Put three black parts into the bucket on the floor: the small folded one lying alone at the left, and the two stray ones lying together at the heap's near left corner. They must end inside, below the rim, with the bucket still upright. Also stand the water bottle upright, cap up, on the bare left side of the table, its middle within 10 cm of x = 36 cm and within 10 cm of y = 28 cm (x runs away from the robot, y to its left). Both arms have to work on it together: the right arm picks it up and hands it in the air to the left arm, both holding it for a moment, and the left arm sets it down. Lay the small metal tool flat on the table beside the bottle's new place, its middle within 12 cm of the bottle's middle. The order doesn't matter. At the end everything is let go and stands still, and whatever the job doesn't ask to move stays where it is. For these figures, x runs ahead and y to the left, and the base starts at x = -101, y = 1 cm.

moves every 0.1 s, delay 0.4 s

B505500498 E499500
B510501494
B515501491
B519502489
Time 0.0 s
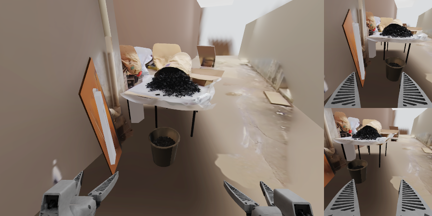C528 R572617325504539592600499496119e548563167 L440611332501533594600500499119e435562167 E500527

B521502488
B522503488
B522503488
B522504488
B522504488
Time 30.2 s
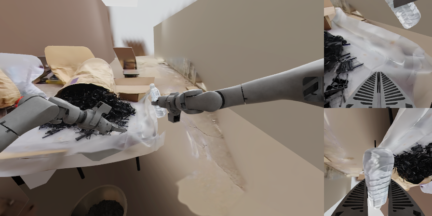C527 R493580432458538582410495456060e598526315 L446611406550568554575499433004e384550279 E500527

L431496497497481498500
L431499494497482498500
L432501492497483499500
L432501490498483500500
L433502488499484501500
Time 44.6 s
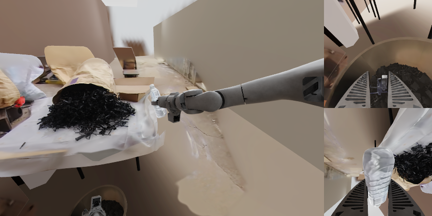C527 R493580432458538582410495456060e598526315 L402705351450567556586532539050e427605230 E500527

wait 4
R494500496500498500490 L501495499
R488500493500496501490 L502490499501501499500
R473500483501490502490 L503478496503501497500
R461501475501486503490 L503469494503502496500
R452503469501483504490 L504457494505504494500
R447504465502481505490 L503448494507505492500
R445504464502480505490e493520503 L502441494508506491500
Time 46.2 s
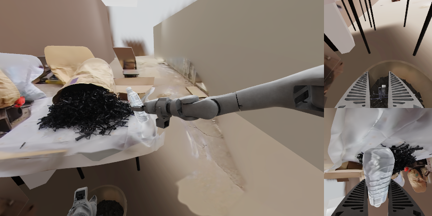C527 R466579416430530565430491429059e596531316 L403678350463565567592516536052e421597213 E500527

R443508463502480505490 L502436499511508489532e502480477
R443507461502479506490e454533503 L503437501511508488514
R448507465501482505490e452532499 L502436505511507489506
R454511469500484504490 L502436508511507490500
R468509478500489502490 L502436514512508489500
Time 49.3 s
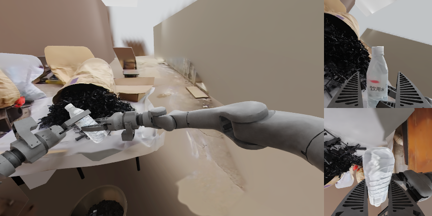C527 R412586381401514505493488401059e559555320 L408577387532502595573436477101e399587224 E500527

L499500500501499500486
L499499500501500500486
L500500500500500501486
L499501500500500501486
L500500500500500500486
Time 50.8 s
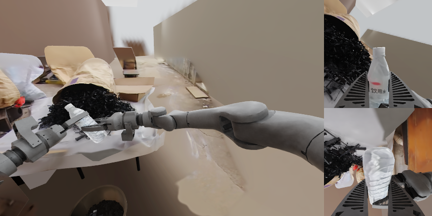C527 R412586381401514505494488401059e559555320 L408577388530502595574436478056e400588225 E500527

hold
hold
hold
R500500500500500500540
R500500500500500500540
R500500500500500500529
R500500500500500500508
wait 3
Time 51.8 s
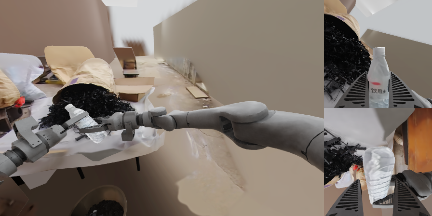C527 R412586381401514505493488401094e559555320 L408577388530502595574436478056e400588225 E500527

hold
R506500499
R512499499
R527496500
R539495500
R545494501 L496499500500499501490
R545494502 L491499500500497503490
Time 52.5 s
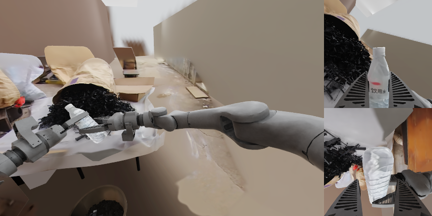C527 R414585381401514505494488401101e561555320 L408577388530502595574436478056e400588225 E500527

R534495502 L479499501499494506490
R523497501 L470497502499492509490
R512499499 L458497502499489513490
R505500499 L449496503499486516490
L442496503499484518490
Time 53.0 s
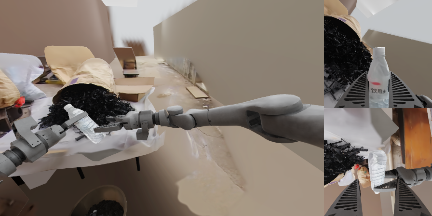C527 R430583380401514505494488401101e577551320 L406577388529503596575437479056e400587225 E500527

L438495503499484519490
L438494503499485518490
L437495504499485516490
L439495504499487514490
L439494504499489513490
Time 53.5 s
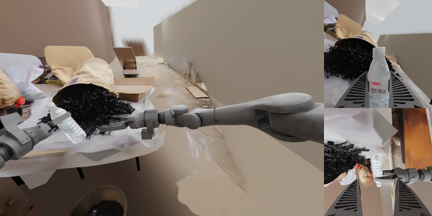C527 R436582380401514505493488401101e582549319 L380577390502510599592461502056e397585224 E500527

L441495504499490512490
L444495505500491510490
L453498504500493508490
L460501503500495507490
L471505502500496505490
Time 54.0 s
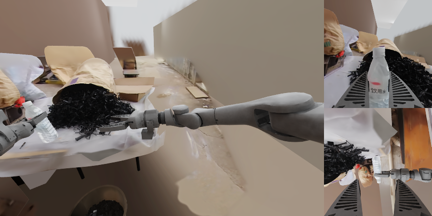C527 R436582380401514505493488401101e582549319 L347577392476510597596487525056e393581228 E500527

L478508502501497503490
L489509502
L495510500
L498508500
L498507500
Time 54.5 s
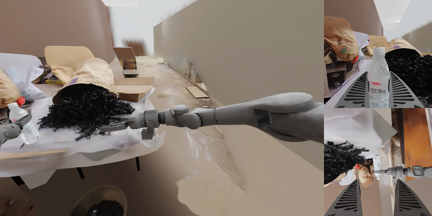C527 R436583380401514505493488401101e582549319 L327580394465508593594499535056e390579234 E500527

L499503500
L500501500
L500500500
hold
hold
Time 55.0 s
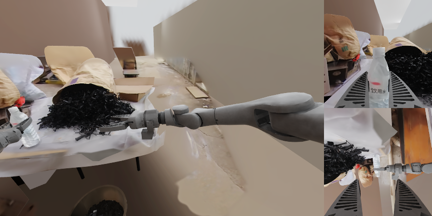C527 R436583380401514505493488401101e582549319 L325585394464507593593499536056e390580235 E500527

hold
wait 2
L500500500500500501540
L500500500500500501540
L500501500500500500530
L500501499499500500509
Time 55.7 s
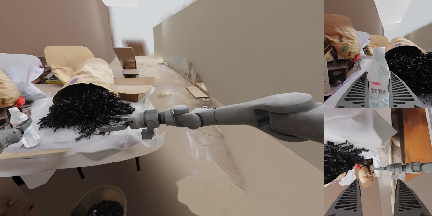C527 R436583380401514505493488401101e582549319 L325585394464507593593499536056e391580235 E500527

hold
hold
hold
hold
L502499495
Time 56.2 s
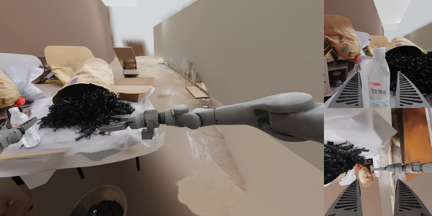C527 R436583380401514505493488401101e582549319 L325585394464506593593500536099e391580235 E500527

L504498490
L509499478
L512499469
L515501464
L516501462
L516502463
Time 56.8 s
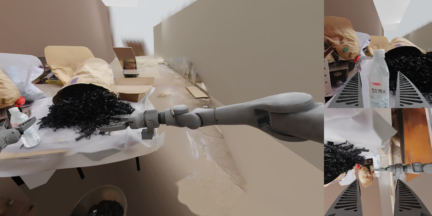C527 R436583380401514505493488401101e582549319 L326584392464506593593500536099e391580233 E500527

L515502464
L511503473
L508504482
L504503491
L501502497
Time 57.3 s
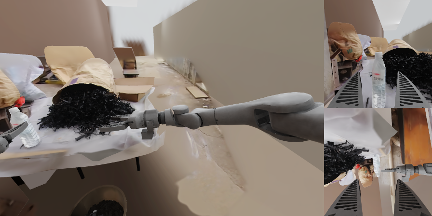C527 R436583380401514505493488401101e582549319 L333580374464506593593500536099e397580215 E500527

hold
hold
hold
hold
hold
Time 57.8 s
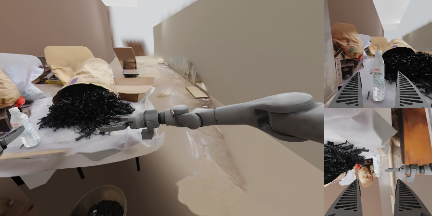C527 R436583380401514505493488401101e582549319 L335581367464507593593500536099e400580208 E500527

hold
hold
hold
hold
hold
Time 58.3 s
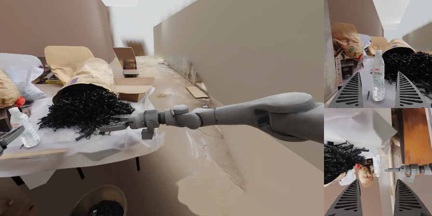C527 R436583380401514505493488401101e582549319 L335581367464507593593500536099e400580208 E500527

hold
hold
hold
hold
hold
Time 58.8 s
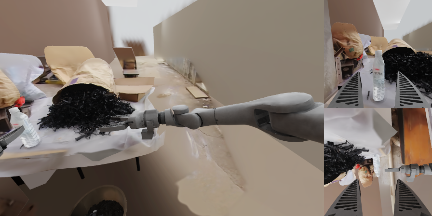C527 R436583380401514505493488401101e582549319 L335581367464507593593500536099e400580208 E500527

done
